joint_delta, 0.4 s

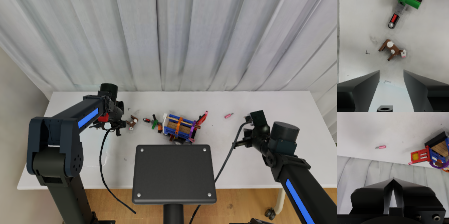R joints -14 74 34 -5 -19 -19, 339 -267 206, 73 16 -67, -24 97 -4, 0. L joints -3 117 75 -31 6 -102, 435 215 112, 30 -11 -95, -94 -18 -28, 39. Camera 21 13 852, 52 1 -85, 2 -100 0

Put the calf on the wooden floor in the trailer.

R497479483524520506500 L457720787286456119501
